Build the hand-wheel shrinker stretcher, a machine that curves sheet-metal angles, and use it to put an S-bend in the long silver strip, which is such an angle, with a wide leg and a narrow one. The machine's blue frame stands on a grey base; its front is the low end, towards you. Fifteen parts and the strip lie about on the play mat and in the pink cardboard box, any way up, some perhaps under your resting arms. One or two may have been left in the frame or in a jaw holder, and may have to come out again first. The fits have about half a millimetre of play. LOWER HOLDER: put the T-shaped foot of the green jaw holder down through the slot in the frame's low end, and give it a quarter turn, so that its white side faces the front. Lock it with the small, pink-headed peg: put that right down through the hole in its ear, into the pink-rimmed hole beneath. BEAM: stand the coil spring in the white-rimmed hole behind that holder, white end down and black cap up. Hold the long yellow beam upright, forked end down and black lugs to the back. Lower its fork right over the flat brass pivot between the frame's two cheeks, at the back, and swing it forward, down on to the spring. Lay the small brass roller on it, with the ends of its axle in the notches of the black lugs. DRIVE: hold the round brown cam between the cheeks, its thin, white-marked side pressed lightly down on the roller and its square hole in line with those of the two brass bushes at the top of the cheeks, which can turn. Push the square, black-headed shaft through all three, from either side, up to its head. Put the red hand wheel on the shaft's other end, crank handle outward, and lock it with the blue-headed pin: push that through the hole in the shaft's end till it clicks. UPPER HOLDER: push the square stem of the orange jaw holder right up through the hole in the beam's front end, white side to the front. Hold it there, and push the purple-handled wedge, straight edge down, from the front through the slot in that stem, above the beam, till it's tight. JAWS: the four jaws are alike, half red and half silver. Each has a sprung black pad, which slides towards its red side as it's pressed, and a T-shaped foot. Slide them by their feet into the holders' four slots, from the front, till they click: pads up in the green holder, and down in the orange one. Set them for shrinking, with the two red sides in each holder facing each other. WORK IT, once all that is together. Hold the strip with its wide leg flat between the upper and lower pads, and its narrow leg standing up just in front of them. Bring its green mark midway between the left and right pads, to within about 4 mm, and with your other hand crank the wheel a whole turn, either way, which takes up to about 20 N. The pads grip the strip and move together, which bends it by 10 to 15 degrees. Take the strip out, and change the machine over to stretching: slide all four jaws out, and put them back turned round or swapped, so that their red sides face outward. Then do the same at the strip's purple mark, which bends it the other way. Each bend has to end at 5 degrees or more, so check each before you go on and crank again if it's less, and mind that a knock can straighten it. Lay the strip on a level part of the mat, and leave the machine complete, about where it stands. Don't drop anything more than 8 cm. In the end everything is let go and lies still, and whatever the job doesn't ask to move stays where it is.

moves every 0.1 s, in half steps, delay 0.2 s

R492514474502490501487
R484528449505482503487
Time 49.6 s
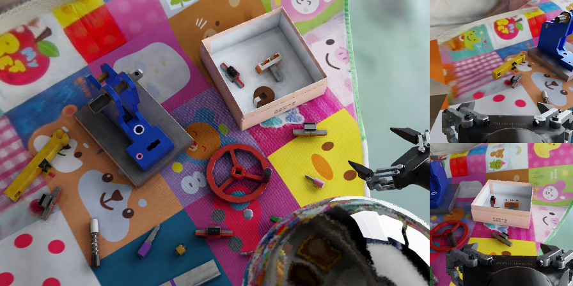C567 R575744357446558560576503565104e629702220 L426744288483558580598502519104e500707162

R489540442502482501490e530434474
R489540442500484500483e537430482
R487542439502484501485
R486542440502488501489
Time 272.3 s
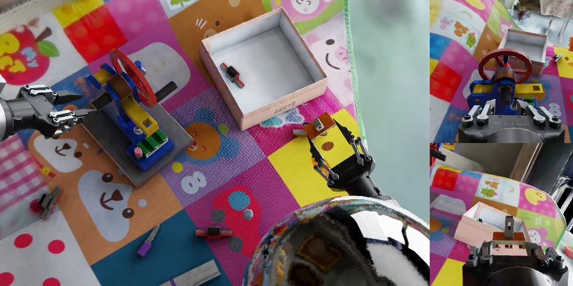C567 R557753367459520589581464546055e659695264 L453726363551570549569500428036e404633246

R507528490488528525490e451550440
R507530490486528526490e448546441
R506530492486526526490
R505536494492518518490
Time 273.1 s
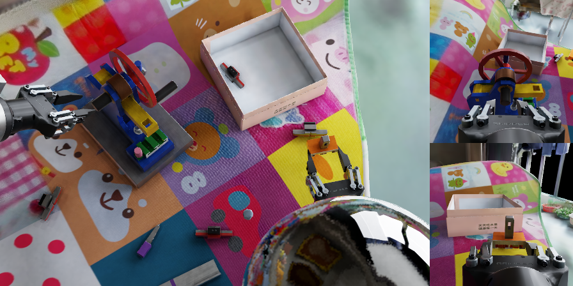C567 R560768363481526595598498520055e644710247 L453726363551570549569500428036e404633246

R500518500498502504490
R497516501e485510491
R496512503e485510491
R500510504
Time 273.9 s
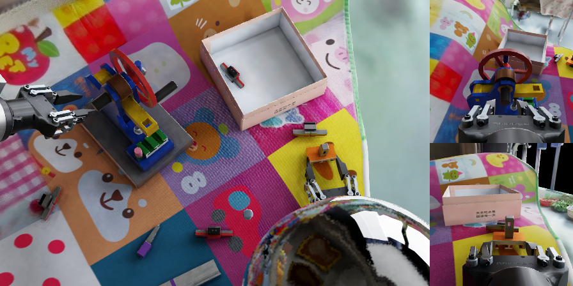C567 R561775362482528595598500518055e640712245 L453726363551570549569500427036e404633246

R495500502
R495498502
R495498502
R496498503
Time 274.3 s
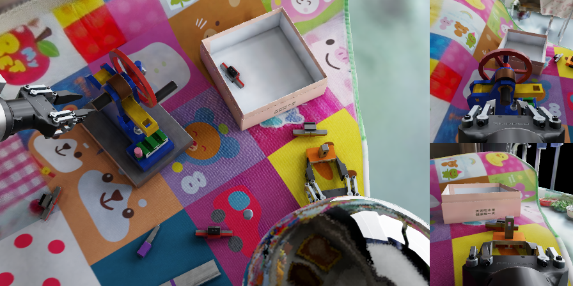C567 R560775362482527595598500518055e640713246 L453726363551570549569500427036e404633246

R496498503
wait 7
R503502499
R503502499500500500518
R503502499501500498518
R501500498500500500516
R503502499500502500505
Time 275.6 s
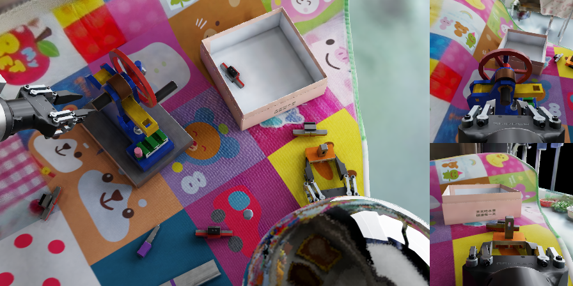C567 R560775362482526595598500519067e639713246 L453726363551570549569500427036e404633246

R504502495
R504502491
R506502487
R504502491
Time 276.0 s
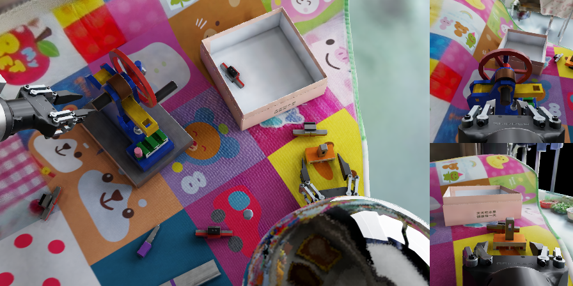C567 R560775362482526595598500518071e639713245 L453726363551570549569500427036e404633246

R502500496
hold
hold
hold
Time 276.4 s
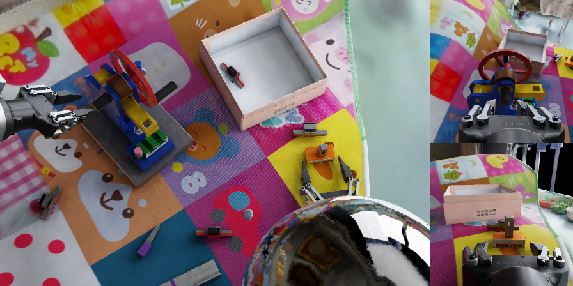C567 R561775361483526595598500518071e640713246 L453726363551570549569500427036e404633246

hold
Re507498510
Re516498527
Re518498533
R498498504e509500518
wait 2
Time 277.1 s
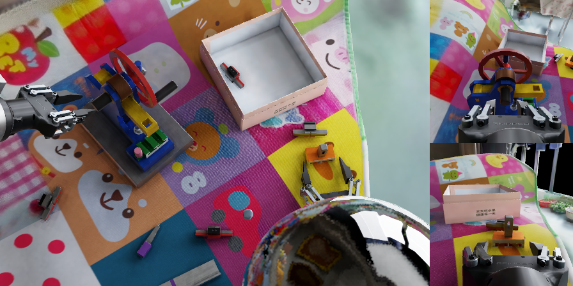C567 R561775361483526595598500518071e642712249 L453726363551570549569500427036e404633246

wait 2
R499498502e506500511
Re513498528
Re516498532
Re508498517
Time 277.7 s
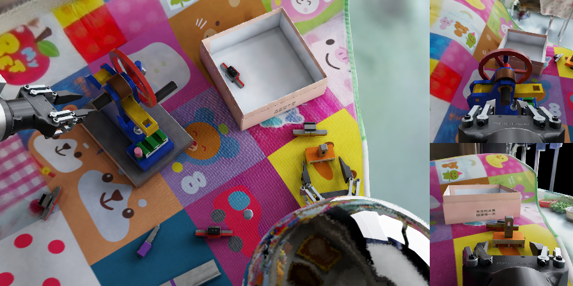C567 R561775361483526595598500518071e643712251 L453726363551570549569500427036e404633246

hold
hold
hold
hold
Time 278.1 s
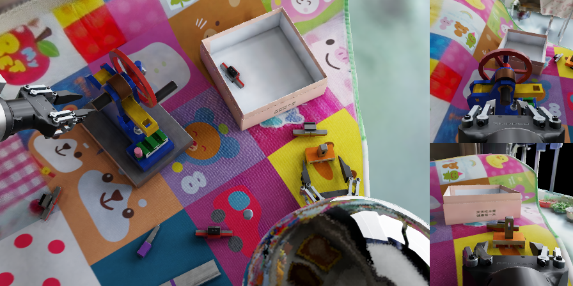C567 R561775361483526595598500518071e645712254 L453726363551570549569500427036e404633246

Re505498509
Re512498527
Re513496533
Re507498519
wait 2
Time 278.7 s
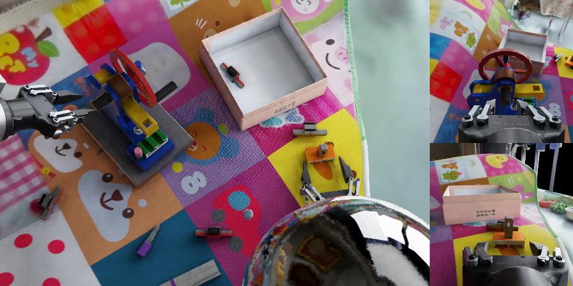C567 R561775361483526595598500518071e646711258 L453726363551570549569500427036e404633246

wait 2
R504470500500490500500
R506442501500482500500
R505444503500484500500
R502458501500476500493
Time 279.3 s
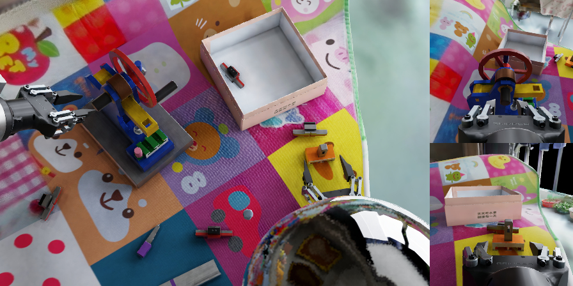C567 R562770361477527594597499524071e651705262 L453726363551570549569500427036e404633246

R506464501499466497493
R515464505500462496491
R512466503499462497494
R514474502499460497493
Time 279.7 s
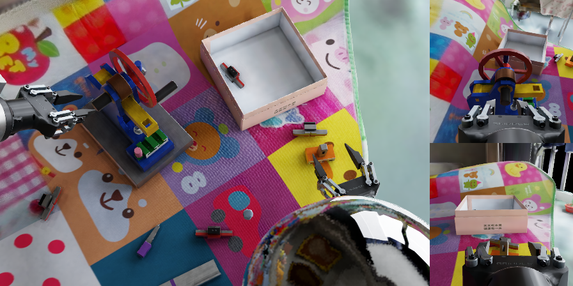C567 R563763362461527588591499541065e661690273 L453726363551570549569500427036e404633246

R516476503499460497495
R522486506500462496493e488382625
R521492503500460496495e489412566
R523500502498464495494 L509498471496496505500
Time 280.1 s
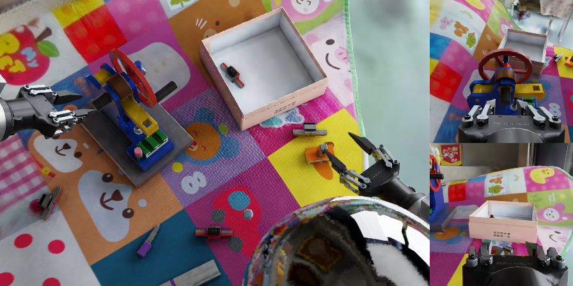C567 R565756363436528572575500567056e666664296 L453726363551570549569500427036e404633245

R527502504498468495500 L518496442489490508500
R524502505500472496500e517500435 L524492438489492508500
R530504512503480495500e514512442 L528504440493494506500
R522502515502480496500 L524518438493494506500e493516453
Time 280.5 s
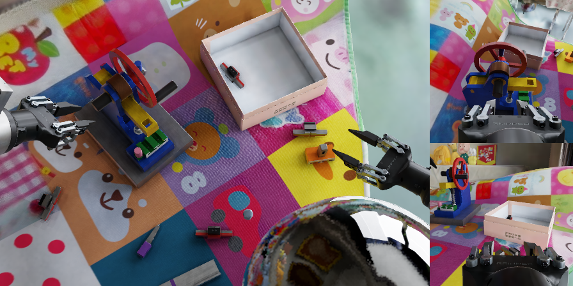C567 R568755362421530554556500583051e666655299 L455726355545575548573500431036e403633239

R520504514501476498500 L526528430489494506500e493520453
R515506509501486498500e503514484 L521514459495498502500
R516510508500486496500e503520479 L520518461496498503500
R514508502499480497500 L515528449495494506500
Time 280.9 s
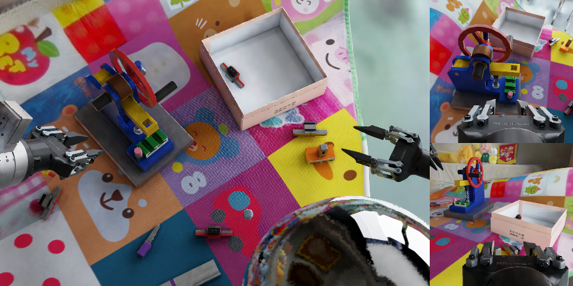C567 R571755364415531543544499590051e667656296 L459730344541579545576498435036e402635230

R520508514502476496500 L524536434493494506500
R515508509501486498500e498516504 L519520458
R515514507499486497500e498522504 L517524459495498502500e502492490
R513516501499480497500 L514532451493496506500e503492488
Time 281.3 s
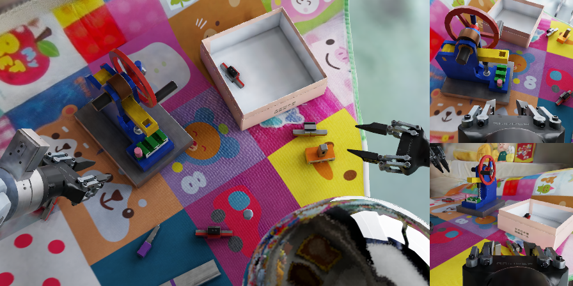C567 R572756365410531530531499595051e666657299 L462735334536582544578499438036e402637225

R516514514502476496500 L523540436491494505500
R515514507501484498500 L519522460
R516520503500484496500e505544480 L519526460495498502500
R511522501499480497500e512590442 L516538452494496504500e501494498
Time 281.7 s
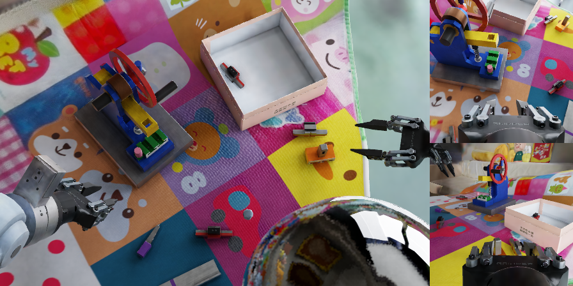C567 R574758365407532517518499598051e664661305 L464741325532585542580499440036e402637222

R510516516503478499500 L525548437491494505500e502494501
R509508518503488499500 L517530459494496504500
R507516514501488498500 L520530463493498501500
R504526500498478499500e480588486 L516544457491494505500
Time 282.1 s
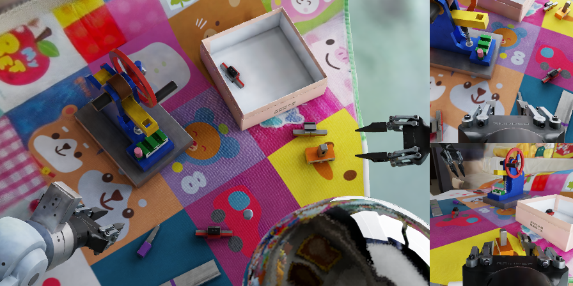C567 R575761365406533504504499600051e664674300 L467748317527587540582500443036e402637222

R507526510500480500500e472592494 L520552448491494505500e500488538
R506516516501490498500 L519534460493496501500e502478538
R504520511501492498500 L511532472495498502500
R500530500500492500500 L507532485496498503500
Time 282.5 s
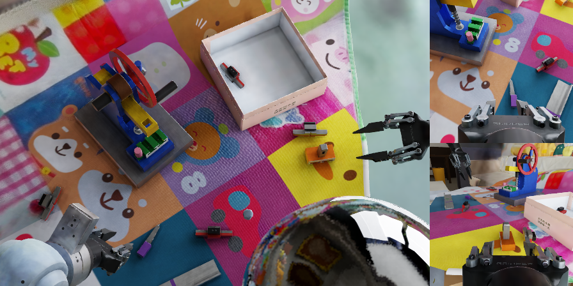C567 R576765365406534491491500600051e660687300 L470756309523590537585499447036e402637226

R500532500498494499500 L508534482495498502500
R502524501 L508526488
R501520503500496500500 L504522491497498501500e502492538
R501520498 L503518493e505488537
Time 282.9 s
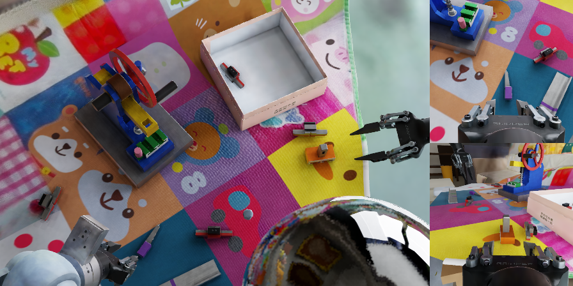C567 R575770365407534487486500599051e656693302 L471761306522591536586500448036e402636232

R502516501498498499500 L499516493
R503514499 L499514493496498503500
R501514498498496499500 L499514493
R502514496 L504512495
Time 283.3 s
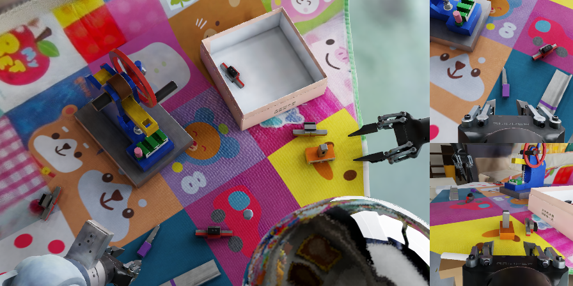C567 R575773366407534485484500599051e654696303 L471765305520592535586500450036e402635237

R503512499e497498512 L504512497
R504508497e500494509 L500506500
R503506499
hold
